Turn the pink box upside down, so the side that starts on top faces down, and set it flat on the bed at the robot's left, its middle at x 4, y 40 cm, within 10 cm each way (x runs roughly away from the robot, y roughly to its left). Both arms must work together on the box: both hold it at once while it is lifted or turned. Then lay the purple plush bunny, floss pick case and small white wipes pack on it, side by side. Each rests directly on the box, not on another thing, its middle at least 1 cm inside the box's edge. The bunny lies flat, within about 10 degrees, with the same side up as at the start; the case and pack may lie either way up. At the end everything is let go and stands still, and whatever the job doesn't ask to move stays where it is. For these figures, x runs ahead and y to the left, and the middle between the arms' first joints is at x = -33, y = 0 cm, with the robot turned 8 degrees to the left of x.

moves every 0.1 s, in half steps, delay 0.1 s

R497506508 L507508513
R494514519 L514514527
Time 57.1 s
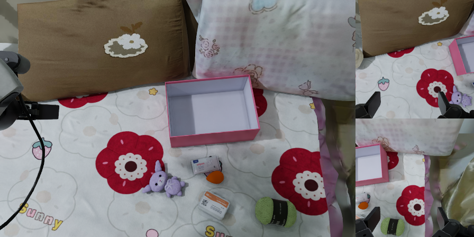C563 R597642315502588548600501493090e568599167 L421640332506587548599499489090e420601181

R486534543498492498500 L534534563500502502500
R476550570498484498500 L553550596
R467570597492464497500 L571568624498510504500
R460584614488446495500 L585580641497516506500
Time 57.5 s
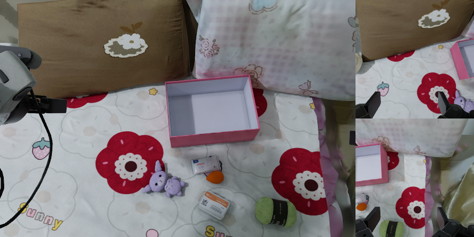C563 R595646319502588547600499497090e570595171 L424644339505586550599501488090e420596187

R457590622486432495485 L592586648497526510495
R459588628486426495485 L592582652497532514495
R462582630490422497470 L590580652498540518486
R464578630492422497484 L586578653500544522491
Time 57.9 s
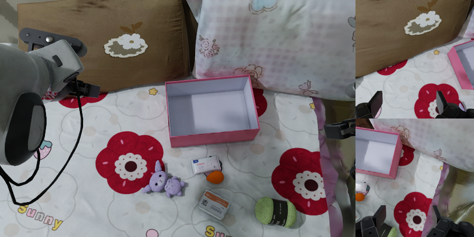C563 R588662335489591540593496535074e582580192 L438659361506587549596508474084e420580214

R465576626496422498468 L584580649500548526478
R467574621498422498482 L586584647503550530486
R466572618502422500468 L591590638503558532468
R468572613506422499482 L594596630503564534479
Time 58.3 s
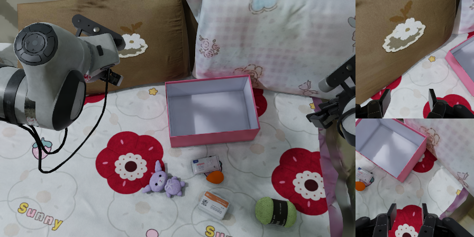C563 R582674348476592531575497566043e589573215 L448671378507587548587518454063e424574239

R470572609510422499473 L588590603500564520461
R481550580506446499486 L569570574497554510476
R481548576506446499488 L559560553494554501480
R485526556504462502500 L546540538496546496500
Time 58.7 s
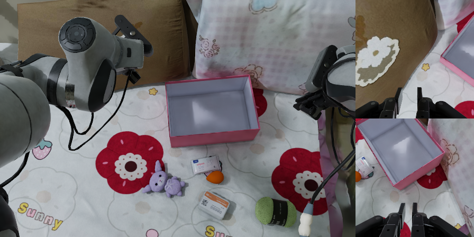C563 R578685360465591524547495588015e585572238 L460686391513589544567525430025e429576261

R479532560509452505494 L548538516495550490487
R486520545508466503494 L544532502495544490487
R481534556511454507494 L549542490495554486488
R486526543509466505500 L539532492495544488500
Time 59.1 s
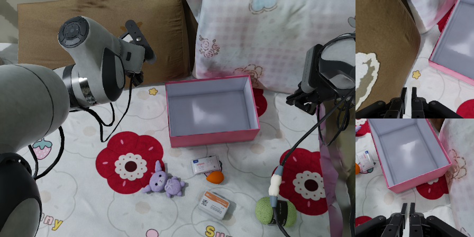C563 R575690366459589519527492596008e578575251 L467694393526589537549521415010e432579269

R479540556513454507500 L540540474498552482500
R490532547509468505500 L532530477499542484500
R483546558513456507500 L540542454502554476500
R478554564512462505500 L544548432500550474500
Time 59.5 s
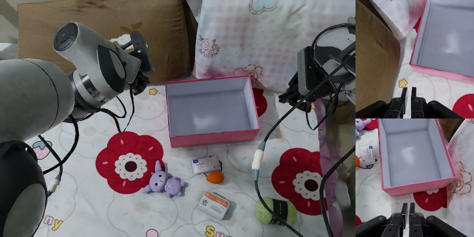C563 R572697371453587514505487599008e573579262 L472701387542587526526516405010e432580274

R470564573512468505500 L546554411499546470500
R478554562506480503500 L533544425500528480500
R482540550504488504500 L523528442501514488500
R491516535502494504500 L515508467501506494500
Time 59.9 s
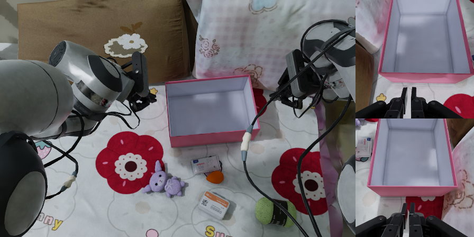C563 R568705378451586512493483598008e570584272 L477709377554582516510513401010e431581276

R494498525502498504500 L511494483
R497486516503498506500 L505488491
R497484514503498506500 L501488494
R497486512503498506500 L501488494
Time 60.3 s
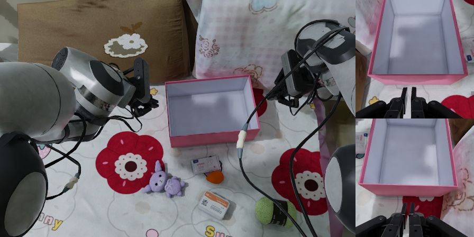C563 R568708380452587511492483598008e568587275 L478711375555582515509513401010e431581276

R497488510503498506500 L501488494
R497490508 L501488494
R499496506 L501488492
R498500504 L501490492
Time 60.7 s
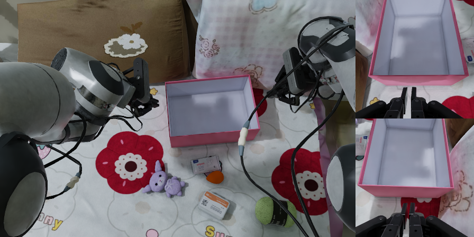C563 R568706381450586511491482598008e569587275 L478710375556581516509514401010e431581276

L499492492
L500496496
hold
hold
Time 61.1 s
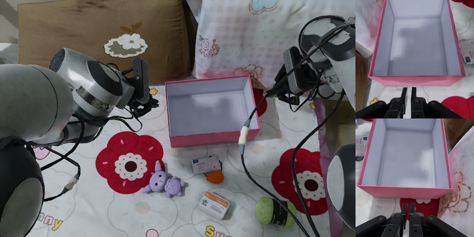C563 R567706381449585511491482598008e569587275 L478709374557581516508514401010e431580274

hold
hold
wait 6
R496514498 L504520502
R492530499 L506536501
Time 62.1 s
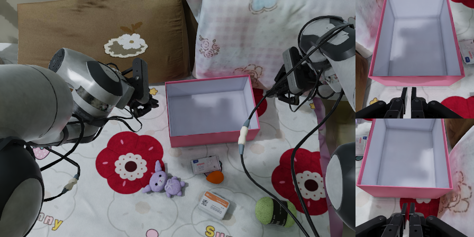C563 R567706381449585511491482598008e569588276 L478709374557581516508514401010e431581275

R488568499 L508574503
R488602497 L509606505
R492616499 L509618509
R496616496 L509618513
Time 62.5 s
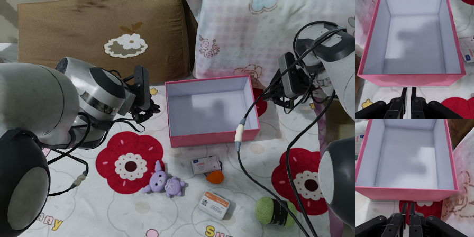C563 R565716381448584511491482598008e567591280 L480719372558580515508513401010e432584281

R494586499 L516590521
R488556503 L518562524
R487522507 L518532524
R487504507 L514514523
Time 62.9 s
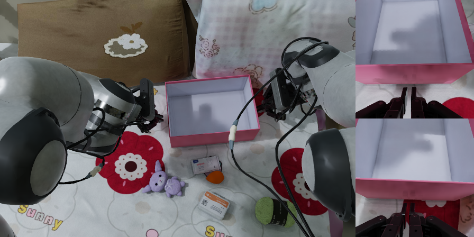C563 R563728380448585510491483598008e566596285 L482730372558580514508512401010e433589289

R489496507 L512504519
R490496505 L511502515
R486496501 L513504513
R484498499 L517506511
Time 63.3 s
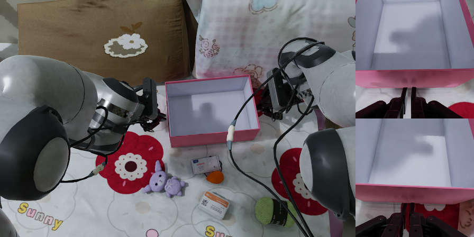C563 R561729381448585510490482598008e565597286 L484731373558580515507513401010e433590290

R480498498 L519506512
R480498498 L521508512
R484496497e505488489 L517508512
R488496495e505488489 L515510511
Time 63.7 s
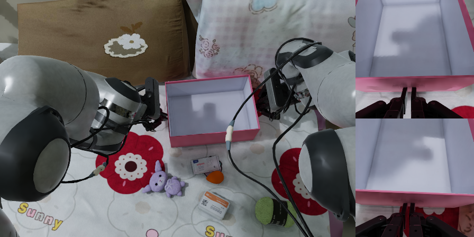C563 R560729381448585511490482598008e565597286 L485730373558580515507513401010e434590290

R487496493 L515508511
R487492491 L515508511
R487492489 L515508511
R487492489 L515508511
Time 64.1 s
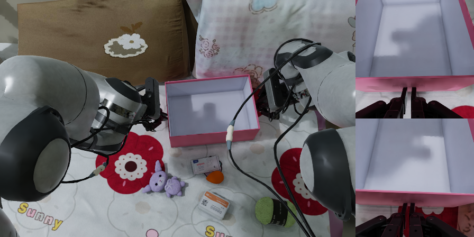C563 R560729382449585512491481598008e566597286 L485730374558580515507514401010e434590290

R487492489 L515508509
R489490487 L517506507
R489490485 L516504505
R489490485 L516502503
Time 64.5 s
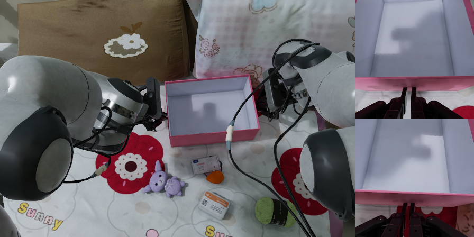C563 R560730382450585512491481598008e566597286 L485731375556581516508514401010e434590291

R489490485 L516502503
R487490487 L514500501
R487490489 L514500501
R487492489 L514498501
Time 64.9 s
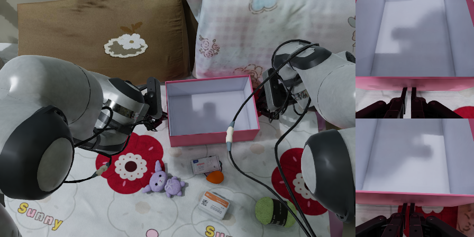C563 R560729382451586512492481598008e566596285 L485732375556581517509514401010e434591291

R487492489 L514498501
R487492491 L514498499
R485494491 L514498499
R485494491 L514498499
R485494491 L514498499
R485494491 L514498499
R485494491 L514498499
R485494491 L514498499
R485494491 L514498499
R485494491 L514498499
R487492491 L514496499
R487488489 L512492497
R483476486 L515480493
R480466480 L517468488
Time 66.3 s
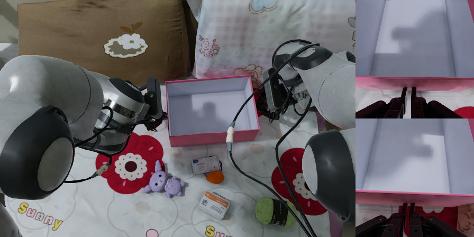C563 R560729381451586512492481598008e566595285 L485732375556581517509514401010e435591291

R469438465496498502500 L509438471496502498500
R459418449494500505500 L502406456
R441410429477500514500 L484386437479508490500
R426412414460502524500 L471376418464512479500
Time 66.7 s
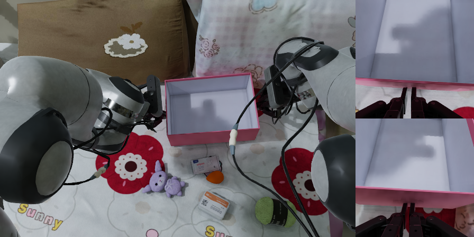C563 R559722379451586511493483598008e567592281 L485728375555582516510512401010e434589289

R420432413447502533500 L464390417449512470500
R421452423441504537500 L465410425445510465500
R424472439439506538500 L472432434441506465500
R430480456437506538500 L477448446441504465500
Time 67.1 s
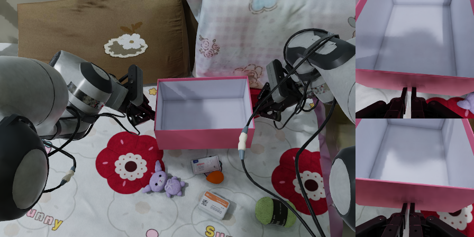C563 R552711366439579493498507600008e570587276 L477715366566575496507489401010e429584282

R431488470439510536500 L480458454439502465500
R428496480439512536500e511564573 L478468460439500465500
R423498487439516538500e512564571 L472474462437498468500
R417494489441522539500 L469476463437496468500
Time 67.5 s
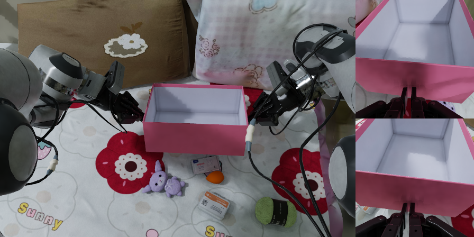C563 R545707356427563475500537593008e572591280 L471710360578559478505460408010e423587287

R415490492443526539500 L466474461437494468500
R413486492443528539500 L466472459437492468500
R411484494445532537500 L464470457437488470500
R411484492445534537500 L462468457437486472500
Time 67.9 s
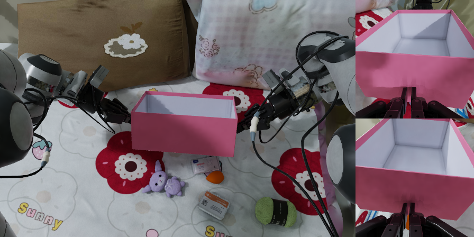C563 R537706350415542469503564577008e574595286 L464708357587538469502434425010e416595296

R411484490445536535500 L464466459437482474500
R413484488443538533500 L465464463437478474500
R413486490443540531500 L467462467438474476500
R413486494444540529500 L467462467438470478500
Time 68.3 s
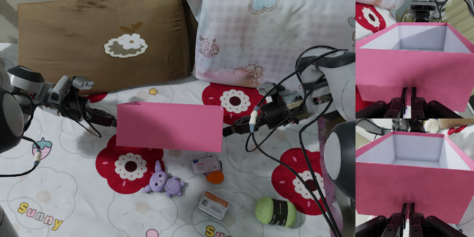C563 R527703346406522475505584555008e575598288 L454706353593520470502414448010e408601301

R413486496444542525500 L467462467438468482500
R414484500444542523500 L469462463438466484500
R414482502444542519500 L468462459438464486500
R416480502443542515500 L470462457439464487500
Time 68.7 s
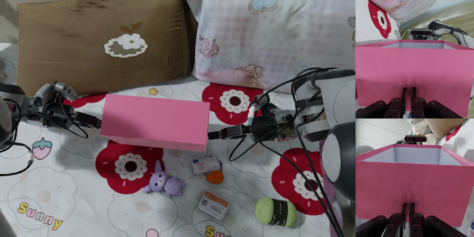C563 R516702343401505490502597526008e574597288 L445705353598507484503403477010e402603301

R418480503445542509500 L468462455439464491500
R420480503444542503500 L468458455439464493500
R422482503444542497500 L468454457440462499500
R424480501443540495500 L468454459442462501500
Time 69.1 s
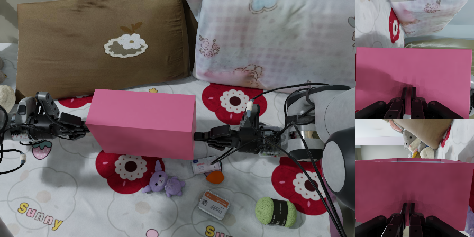C563 R506701343400499510498600495008e572594284 L435704352600503502503400509010e399601297

R426480501445538491500 L468456459442462507500
R430478504445538491500 L470460459443464511500
R433478510445538487500 L470462457441466513500
R435478512445538487500 L472464458443466515500
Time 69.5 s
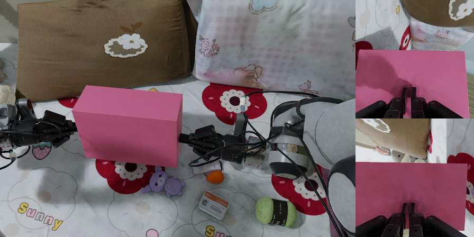C563 R495701342404509527499593464008e567586274 L424703352597513520504408539010e399594290

R437478516444536483500 L472466458443468517500
R437478516444534483500 L472470460444470519500
R440482520446532481500 L474474460444472521500
R440484524446532481500 L474480456442476525500
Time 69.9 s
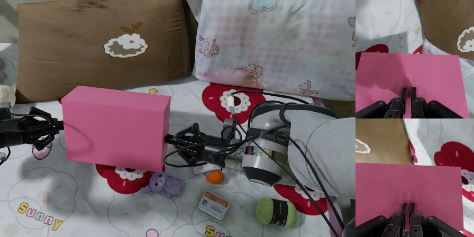C563 R486701341411529536500578437008e564579261 L414701354590531532503424565010e403586279

R439490534446530479500 L472486454442480527500
R436496542446530477500 L468492455442482529500
R434506546446528475500 L466500457443484531500
R434516546446524475500 L464508459441484533500
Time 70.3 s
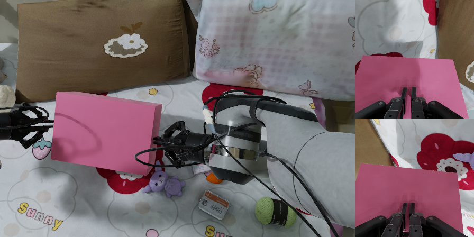C563 R478700340422552535499555417008e561577253 L406701354579553530504447585010e408581270

R438526548450520476500 L467518463441488533500
R448534549462516481500 L481510466460494524500
R452546549464512483500 L481516472460496524500
R460548546471510487500 L493510468471498515500
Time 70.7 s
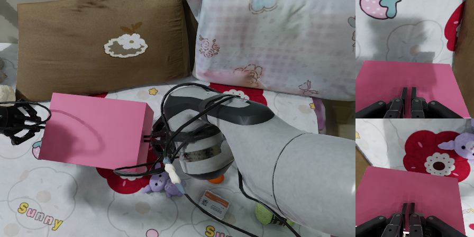C563 R472700340433570526498533406008e557578254 L399704354566572519503471596010e411579268

R454562546466510483500 L487530469465498517500
R448576545462510481500 L479548472460500522500
R450584543468508485500 L477566472463502517500
R456590542479506492500 L480574476473502512500
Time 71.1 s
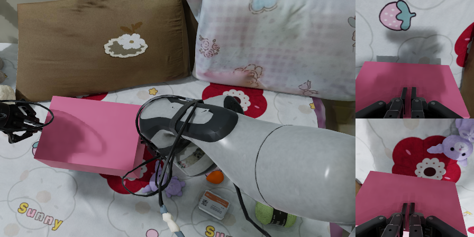C563 R469706341442580515497516401008e554581259 L395708353558581510503486599010e411580270

R466586541490502499500e459558578 L490570475482504504500
R472578541494502501500e466554571 L493564468486504501500
R476564542 L497550470492504499500
R478554542 L499536472496504498500
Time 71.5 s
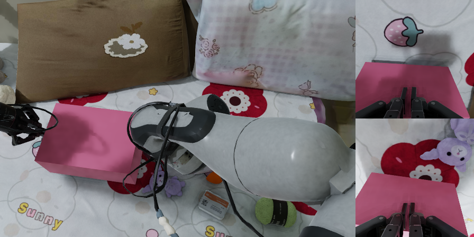C563 R467717341445583509496508400008e550586266 L393719353554584503503495600010e410584278

R480546542 L502526474
R482540542 L502520476
R482534542505500506500 L504512478
R482530540505500506500 L502512478
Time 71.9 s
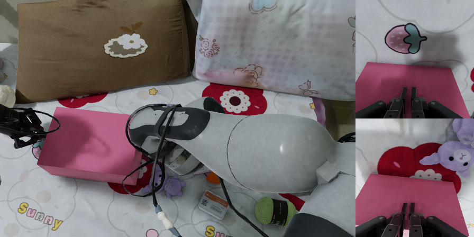C563 R466721342446584508496508400008e548588269 L392724353553585501503496600010e409585282

R482526540503502506500 L502510478
R479524538503502506500 L502508478
R489522537503502506500 L494506476
R497522536 L488506477
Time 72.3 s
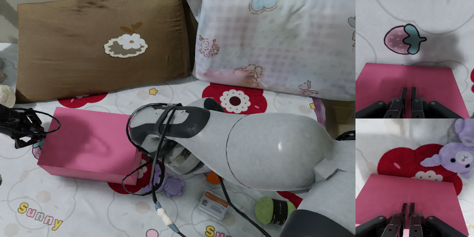C563 R466722342446584509496508400008e548589270 L392724353553585501504496600010e409586282

R509518537 L474502478
R523516536 L462496479
R537504533 L452474480
R547494526 L446452481
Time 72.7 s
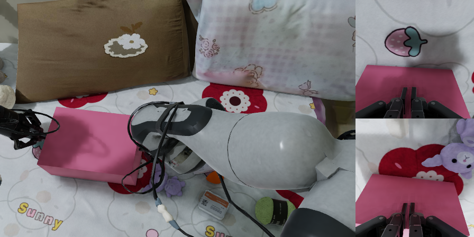C563 R467722343445583509496508400008e549589270 L391725353554584501504496600010e409586282

R587494504501496486500 L454402478
R627494484499492466500 L462358475
R656504466495488448538 L481326472
R629502464496494456538 L489358467
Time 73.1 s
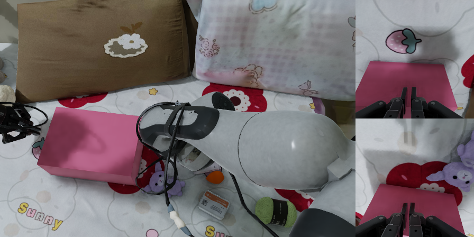C563 R477722344453588508501510400008e551586268 L386714355556583502505495600010e408585279

R629508458496492452538 L501360462
R596510471495494464525 L498410458494498503500
R616528471492492453540 L498432456492498503500
R636544470491488443528 L496444458492500503500
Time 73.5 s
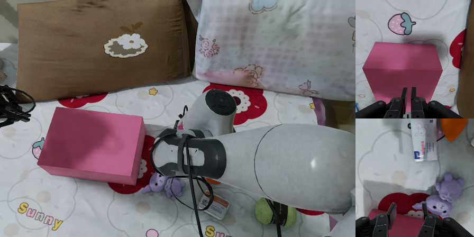C563 R493722338475597505509507401046e553582260 L388695355556583504504493600010e411579269

R622562477491492451527 L494464460492500505500
R593574486495496464514 L491476463492500505500
R558564499496498480500 L489484465494500505500
R537558511499500488500 L489490465492500505500
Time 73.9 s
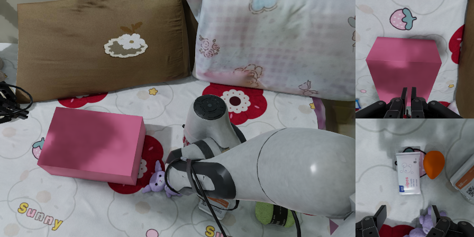C563 R507729332496600500515501401074e552581259 L389690355556583503504493600010e412578266

R526544524501502492500 L487490465492500505500
R523532528501502494500 L487490465492500505500
R519526528 L489490471
R519522530 L492492477
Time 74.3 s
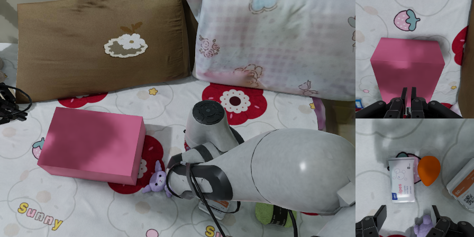C563 R509733330498600499515499401074e551583260 L388690353555583501504496600010e412578265

R517520531 L497496484
R517520531 L499500490
R515520529 L502502496
R506516524
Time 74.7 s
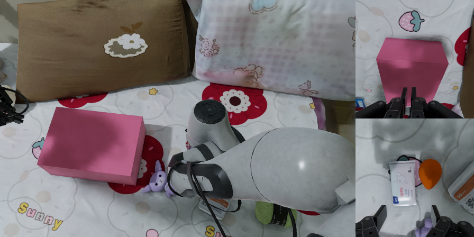C563 R511733331499600499514499401074e550583261 L387688350555584501504497600010e412577263

R501512514 L498504502
R497504506 L498502502
L496502502
R500494498 L496502502
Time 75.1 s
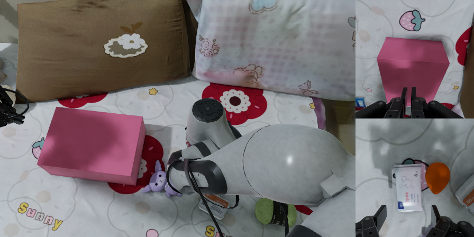C563 R511736334501600500514500401074e548585263 L388689350555584501504497600010e412577262

R502494498 L498502504
R504494498 L498502504
R504494496 L498502504
R502494496 L498502504
R502494496 L498502504
R502494496 L498502504
R502494496 L498502504
R502508498 L498502504
R504522498500504500500 L498502502
R504530498
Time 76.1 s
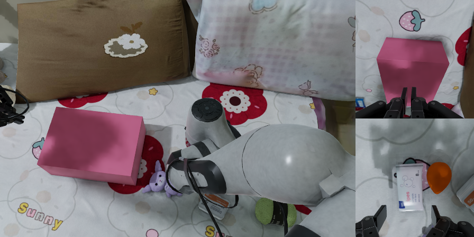C563 R511736334501600500515500401074e548585263 L388689350555584501504497600010e412577262

R504540498
R502542500
R500544500
R498536500
R496528500
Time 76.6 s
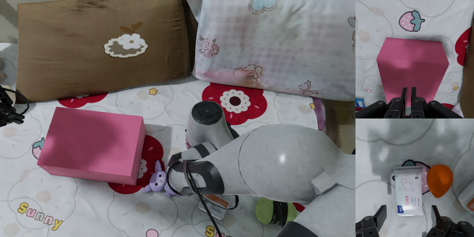C563 R512739334502600500515500401074e546586264 L387689350555584501504497600010e412577262

R494522501
R492518501
R494516501
R496514502
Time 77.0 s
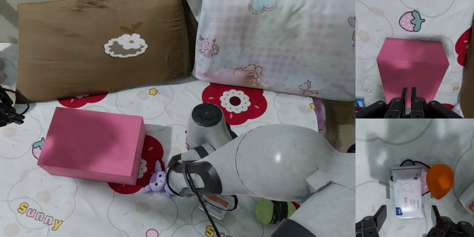C563 R512741334501600500513500401074e546587265 L387689350555584501504497600010e412577263

R498508502
R498504504
R496498504
R496496504
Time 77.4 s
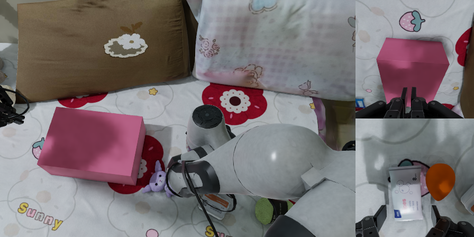C563 R512742334501600500512500401074e545588266 L387689350555584501504497600010e412577263

hold
hold
hold
R502500496
